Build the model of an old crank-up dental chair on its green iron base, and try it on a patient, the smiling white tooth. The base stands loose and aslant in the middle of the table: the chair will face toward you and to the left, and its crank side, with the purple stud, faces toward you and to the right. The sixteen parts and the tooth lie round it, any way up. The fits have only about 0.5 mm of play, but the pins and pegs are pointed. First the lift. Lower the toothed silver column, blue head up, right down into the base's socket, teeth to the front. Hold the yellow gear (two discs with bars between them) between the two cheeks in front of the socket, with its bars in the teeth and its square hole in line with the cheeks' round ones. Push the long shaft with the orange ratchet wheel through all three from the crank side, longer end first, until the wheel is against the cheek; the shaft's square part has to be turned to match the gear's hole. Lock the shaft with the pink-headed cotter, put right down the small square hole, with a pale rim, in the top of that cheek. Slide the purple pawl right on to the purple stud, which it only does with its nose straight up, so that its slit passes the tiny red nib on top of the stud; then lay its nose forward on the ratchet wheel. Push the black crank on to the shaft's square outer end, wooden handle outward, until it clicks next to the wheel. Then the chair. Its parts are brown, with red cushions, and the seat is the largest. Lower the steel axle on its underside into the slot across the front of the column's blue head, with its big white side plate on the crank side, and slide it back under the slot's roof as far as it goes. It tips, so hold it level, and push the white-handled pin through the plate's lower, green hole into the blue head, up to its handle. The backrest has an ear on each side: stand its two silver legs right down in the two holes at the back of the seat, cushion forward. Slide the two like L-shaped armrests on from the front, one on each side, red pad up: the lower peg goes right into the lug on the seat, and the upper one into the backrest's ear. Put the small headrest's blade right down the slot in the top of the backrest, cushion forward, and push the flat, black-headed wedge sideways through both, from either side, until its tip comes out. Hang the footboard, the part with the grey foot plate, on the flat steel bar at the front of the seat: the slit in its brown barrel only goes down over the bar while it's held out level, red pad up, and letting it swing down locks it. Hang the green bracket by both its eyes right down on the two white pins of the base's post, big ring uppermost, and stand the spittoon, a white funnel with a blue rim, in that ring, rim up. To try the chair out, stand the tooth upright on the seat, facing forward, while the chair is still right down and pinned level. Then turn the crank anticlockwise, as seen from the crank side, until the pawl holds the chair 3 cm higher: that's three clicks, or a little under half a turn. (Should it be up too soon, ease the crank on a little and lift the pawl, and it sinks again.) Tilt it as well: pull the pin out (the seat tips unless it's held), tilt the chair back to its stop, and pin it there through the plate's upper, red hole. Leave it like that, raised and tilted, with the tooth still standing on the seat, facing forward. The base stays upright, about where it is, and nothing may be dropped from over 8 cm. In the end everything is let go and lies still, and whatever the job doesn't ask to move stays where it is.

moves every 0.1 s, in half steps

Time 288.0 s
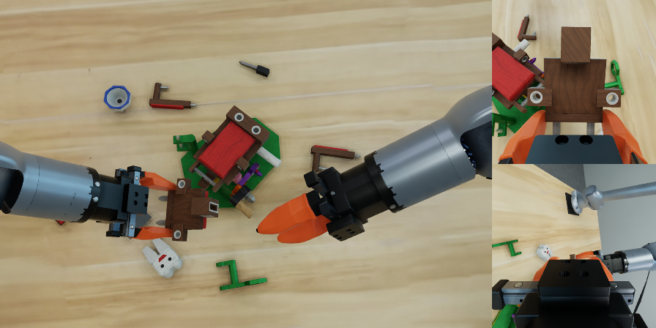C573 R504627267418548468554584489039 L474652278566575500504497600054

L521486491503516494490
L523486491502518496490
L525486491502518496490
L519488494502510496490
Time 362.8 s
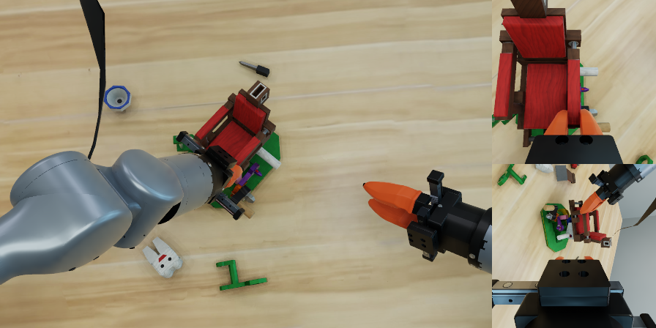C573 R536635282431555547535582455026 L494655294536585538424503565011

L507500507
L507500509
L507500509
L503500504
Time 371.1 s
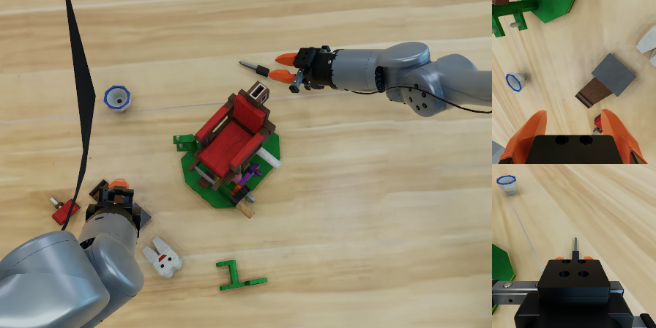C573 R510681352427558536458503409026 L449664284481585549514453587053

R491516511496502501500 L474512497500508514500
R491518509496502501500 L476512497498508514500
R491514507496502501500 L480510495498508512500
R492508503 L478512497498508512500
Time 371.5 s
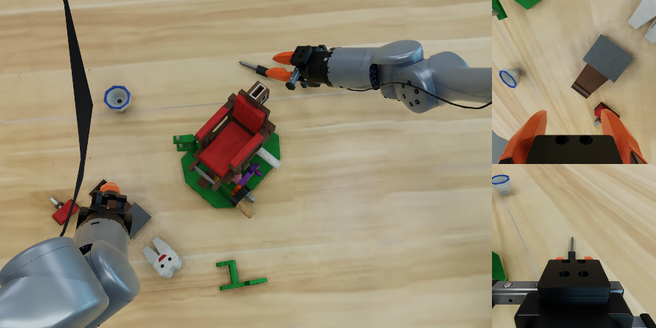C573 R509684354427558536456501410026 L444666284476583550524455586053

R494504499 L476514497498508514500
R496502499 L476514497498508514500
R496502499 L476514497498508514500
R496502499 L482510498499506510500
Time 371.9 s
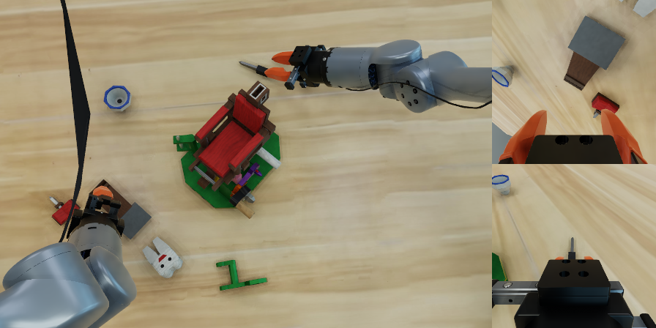C573 R509684354427558536456500410026 L440669283471582550533459585053

L482512498497508512500
L478514497496508516500
L474516497496508518500
L476514497496510516500
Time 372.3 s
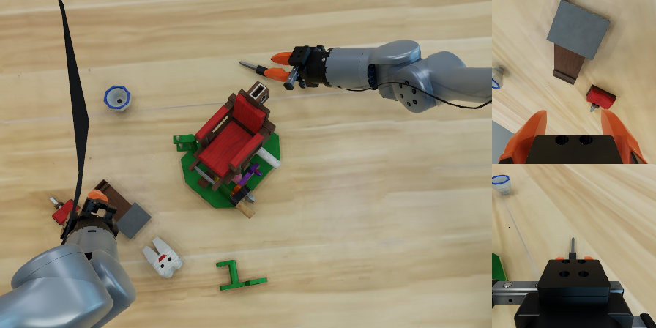C573 R508684354427558536456500410026 L435672282465579550543466584053

L476514497496510516500
L476516497496510518500
L478516497494510517500
L482512498494508515500
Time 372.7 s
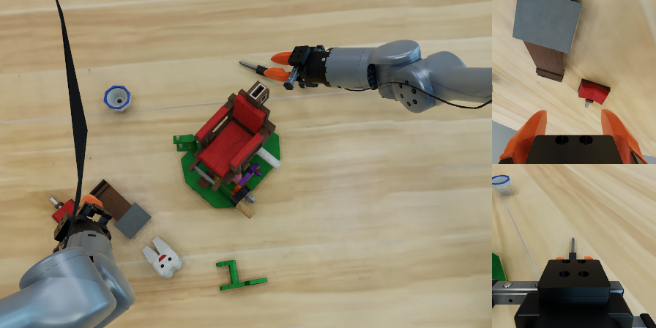C573 R508684354427558536456500410026 L431675282459577550553475581053

L484510500496508514500
L484512500496508516500
L484512498494508515500
L486510498494508513500
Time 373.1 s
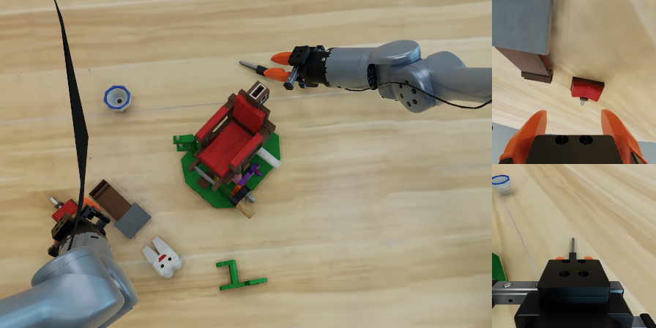C573 R508684354427558536456500410026 L427677282454574549560484579053

L490508501497506510500
L492508501497504510500
L490508499497504510500
L492506499495506509500
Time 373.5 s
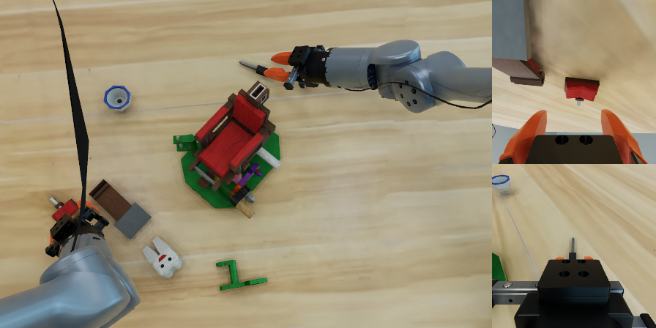C573 R508684354427558536456500410026 L426678282451572549564491577053

L492506501497506508500
L492506501497504508500
L492506499497504508500
L496504501
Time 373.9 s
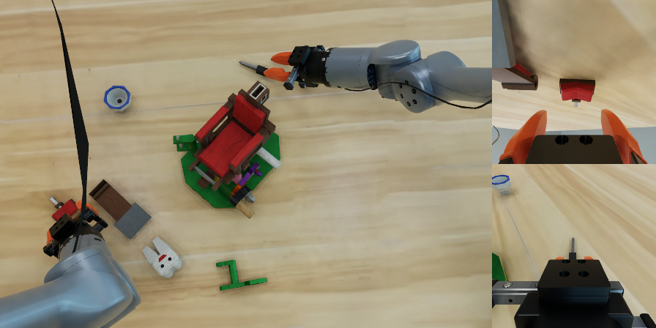C573 R508684354427558536456500410026 L424680282449571549566496575053

L496504501499502504500
L496506501
L494508501498500504500
L494508503
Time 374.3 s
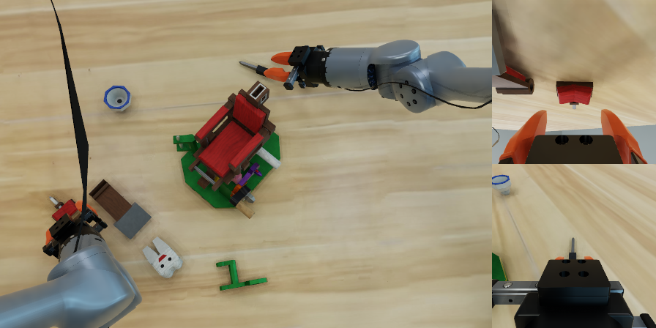C573 R508684354427558536456500410026 L423681282448570549567499574053

L496506503499502504500
L496506501
L494508501499502504500
L496504501
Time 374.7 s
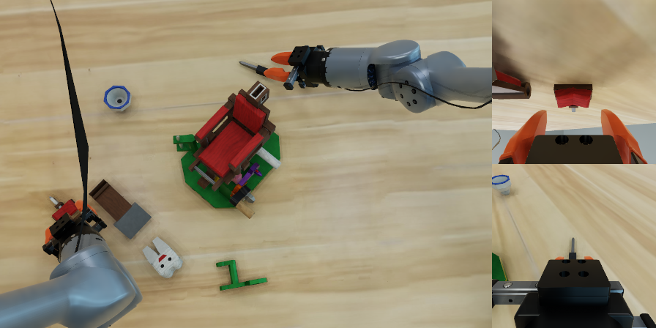C573 R508684354427558536456500410026 L422682282447569549568500573053

hold
hold
hold
L498504502
L497510506
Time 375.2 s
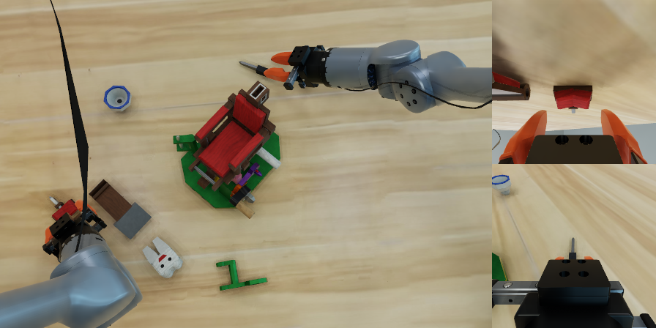C573 R508684354427558536456500410026 L422683283447569549568500573053

L497512506
L498512504
L498508502
L496506501
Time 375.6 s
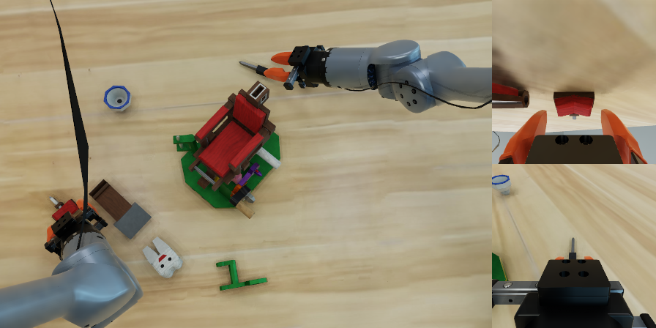C573 R508684354427558536456500410026 L421685283447569549568501573053

L496506503
L496508503
L496508503
L496508503
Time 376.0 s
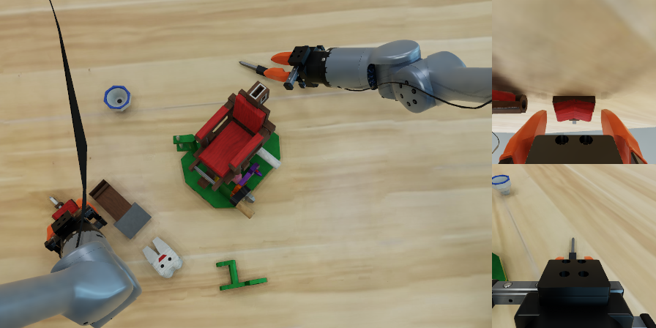C573 R508684354427558536456500410026 L421687284447569549568501573053

L498506502
L498506502
L498506504
L496508503
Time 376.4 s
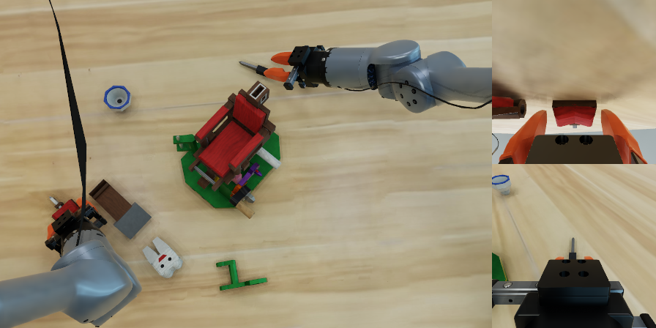C573 R508684354427558536456500410026 L420688285447569549568501573053

L496508503
L496508503
L498506502
L498502500498500500476
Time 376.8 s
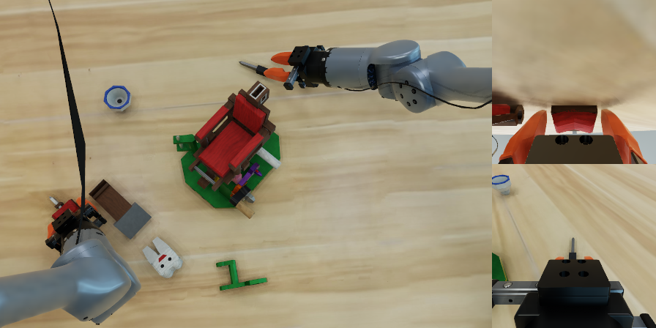C573 R508684354427558536456500410026 L420689285446569549568501573048

L500500500498500500476
L500498500500500498487
L502498500500500498487
L500500500500500500487
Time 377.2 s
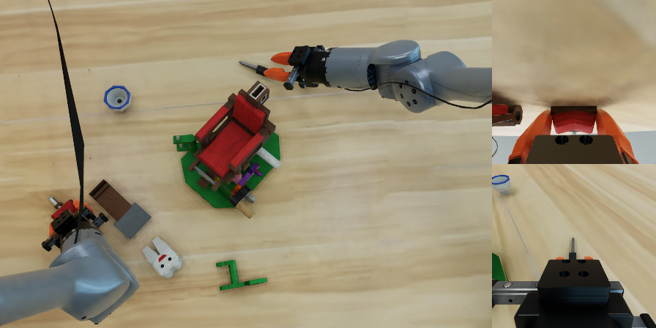C573 R508684354427558536456500410026 L419689285447569549568501573043

hold
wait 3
L502488500
L502476500
L502470502
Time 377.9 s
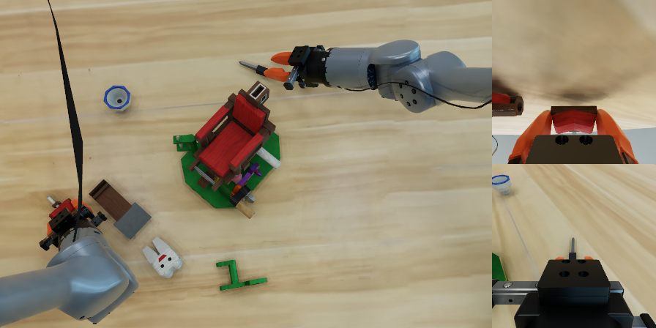C573 R508684354427558536456500410026 L419686285446569548568502573043

L502480502
L508480503507496489490
L512476503514492482490
L510482503510494485490
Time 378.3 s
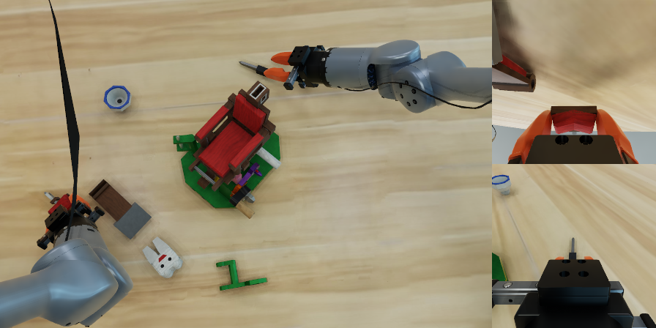C573 R508684354427558536456500410026 L421682286450570551565491575043

L512486503510492483490
L515482506515488476490
L512486503510492483490
L512486503508494485490
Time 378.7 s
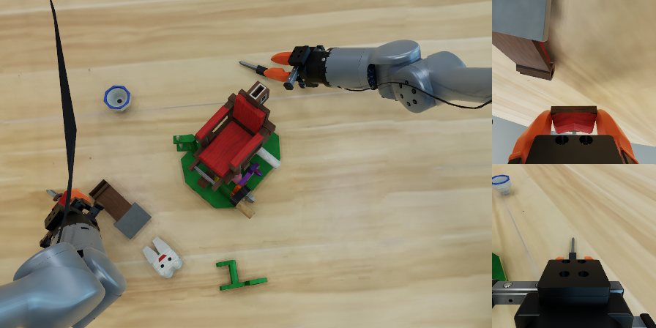C573 R508684354427558536456500410026 L424679287456572554558477578043

L517482506511492479490
L517480506511492479490
L517482506510492483490
L519482506510492483490
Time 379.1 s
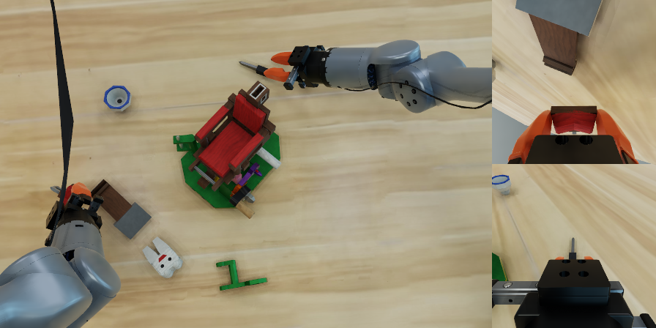C573 R508684354427558536456500410026 L427676288463573557548463579043

L523480507508494481490
L517484506506496485490
L515484508506494487490
L519484508506492485490
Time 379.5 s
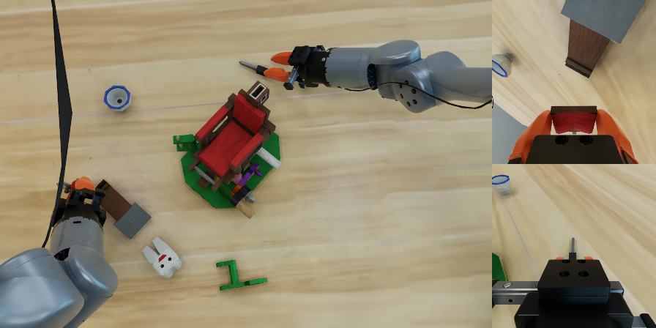C573 R508684354427558536456500410026 L431672290469574559540454579043

L521482507506494483490
L521480507506494485490
L521480509506494485490
L523482507506496485490
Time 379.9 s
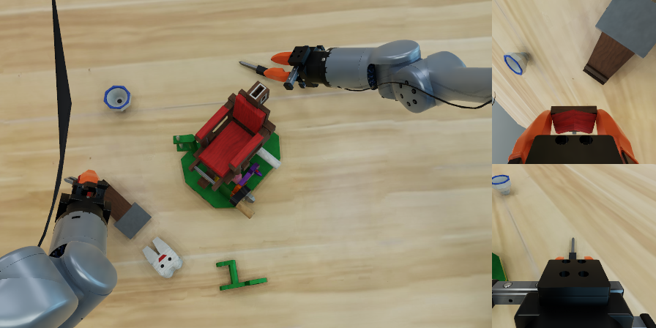C573 R508684354427558536456500410026 L435669292474575561530446579043

L521480509506496485490
L523480509506496485490
L517484506503496488490
L517486506503496488490
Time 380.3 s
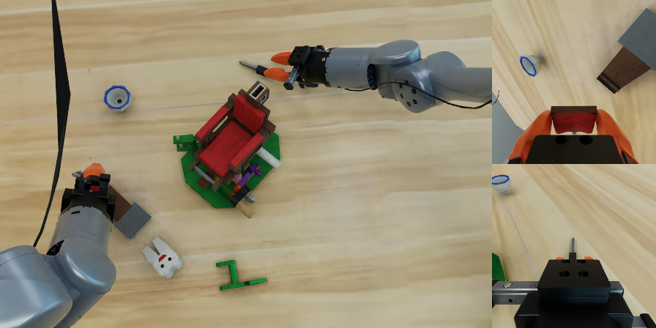C573 R508684354427558536456500410026 L439665293480575563522441578043

L521484507504496486490
L523482507504496486490
L523482507504496486490
L523482507504496486490
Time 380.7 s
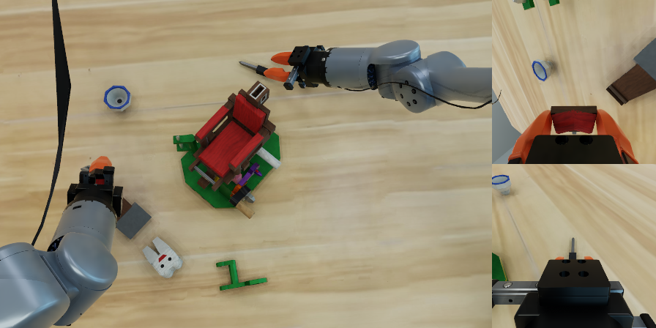C573 R508684354427558536456500410026 L444662295485575564513437577043

L523482507504496486490
L523482507502496486490
L523482509502496486490
L521482509504496486490
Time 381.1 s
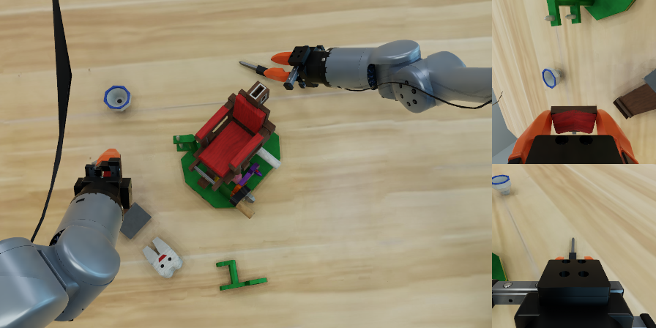C573 R508684354427558536456500410026 L448659297490575565504435576043

L521482509504496486490
L515486506501498490490
L515486506501498490490
L519484506502496488490
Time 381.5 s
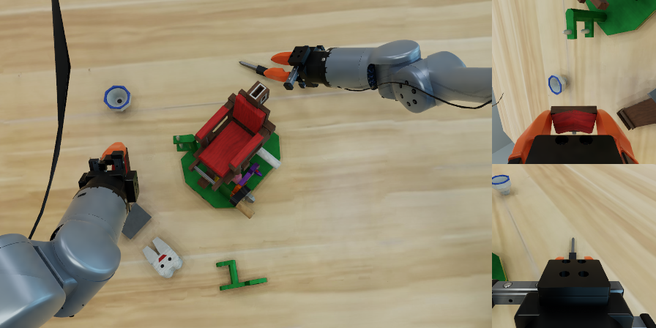C573 R508684354427558536456500410026 L452656298495575566496433575043

L521482507502496488490
L521482507502496488490
L523484507502496488490
L519488506501498490490
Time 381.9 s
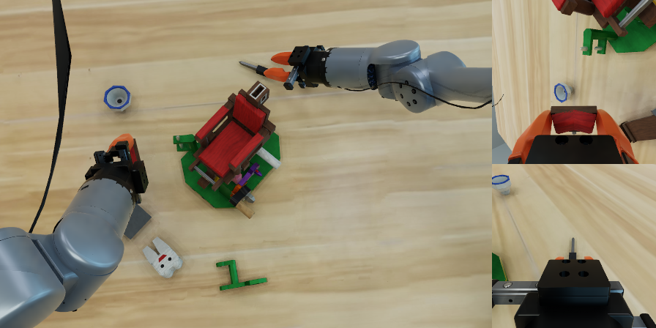C573 R508684354427558536456500410026 L456652300499574567488433573043

L519490506501498490490
L521486507502496488490
L523484509500496488490
L523486507500498488490
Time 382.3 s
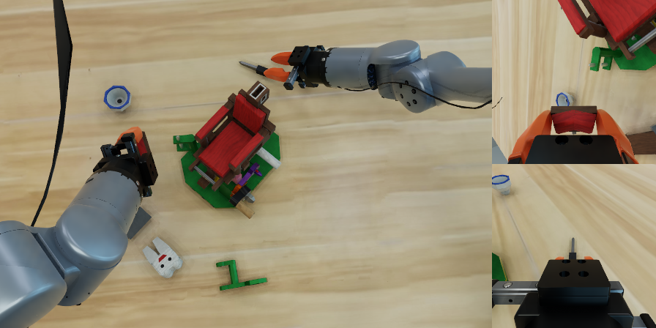C573 R508684354427558536456500410026 L461649302504573568480434573043

L523486509502496488490
L519488508501496490490
L519488506499498490490
L521488507500498488490
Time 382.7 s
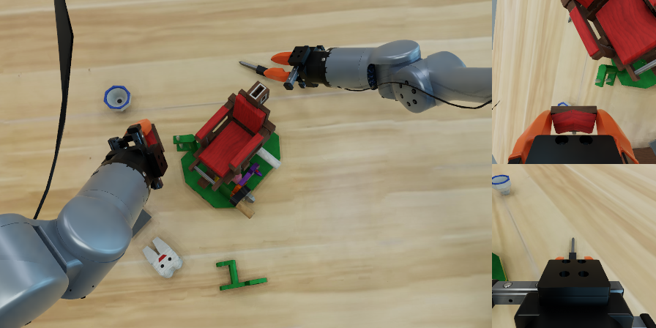C573 R508684354427558536456500410026 L465646304509572568472436571043

L521486509500496488490
L523486509500496488490
L523486509500498488490
L517488506499498490490
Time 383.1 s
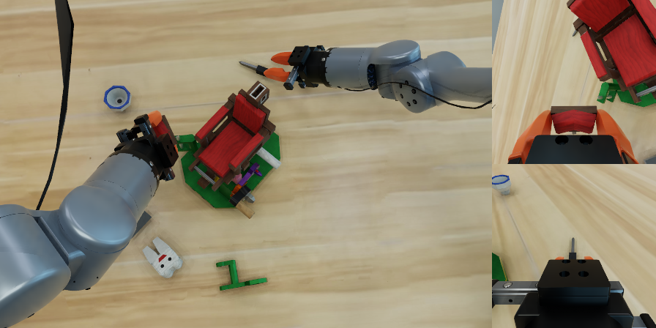C573 R508684354427558536456500410026 L470643305513572569465439571043

L517488508500496488490
L521488509500496488490
L523486509500496488490
L523486507500498488490
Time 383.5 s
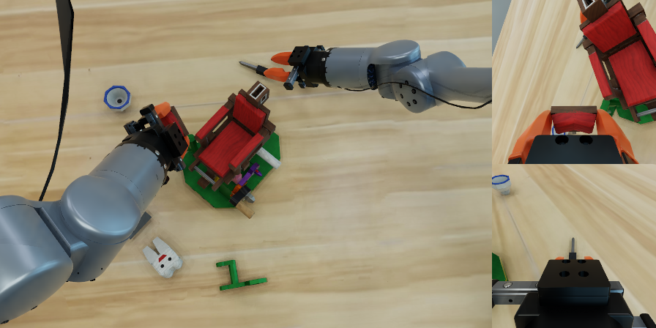C573 R508684354427558536456500410026 L474640307518570569457443570043

L523488507500498488490
L517490506499498490490
L517490508499498490490
L521488509498496486490
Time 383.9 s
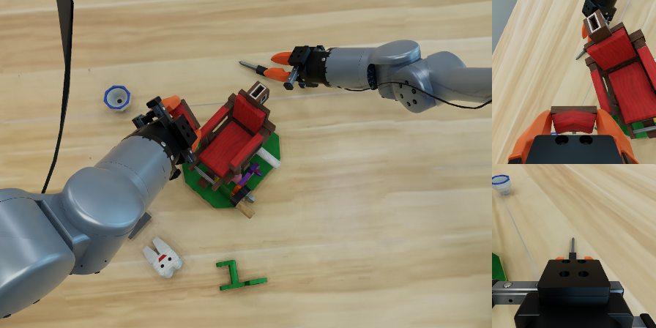C573 R508684354427558536456500410026 L478638309523569569451447569043

L523488509498496486490
L523486511498498488490
L523486511498498486490
L511494505499498492490
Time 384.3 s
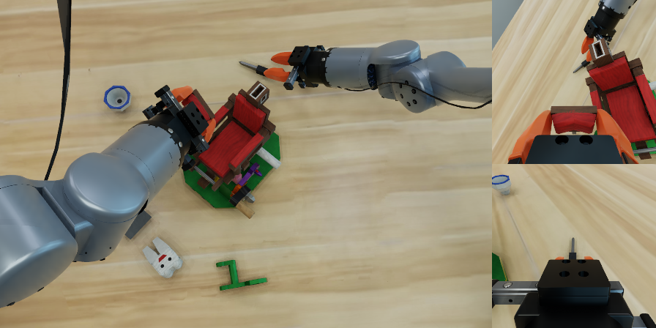C573 R508684354427558536456500410026 L483635311528567569444453569043

L513494506499498492490
L521488509498496486490
L523486509498496486490
L523488509498498486490
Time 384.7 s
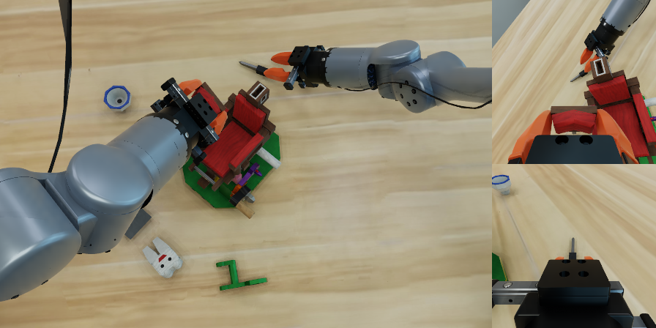C573 R508684354427558536456500410026 L487633312533565568438460568043

L521490509498498488490
L519490510498496486490
L523490509496498483490
L521492509496498483490
